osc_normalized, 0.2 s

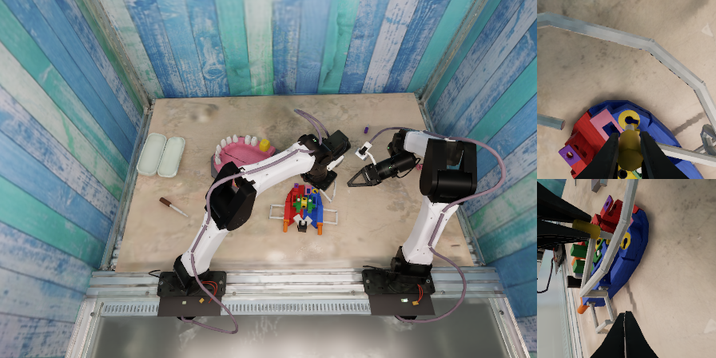R 295 -196 76, -16 85 -50, 49 -37 -79, 0. L 297 -87 87, 20 -17 -97, -67 -74 -1, 15. Camera -176 59 924, 50 1 -86, -1 -100 -2

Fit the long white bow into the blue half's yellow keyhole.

[0.000, 0.000, 0.000, 0.000, 0.000, 0.000, 1.00, 0.006, -0.011, -0.027, -0.016, -0.008, -0.004, 1.00]
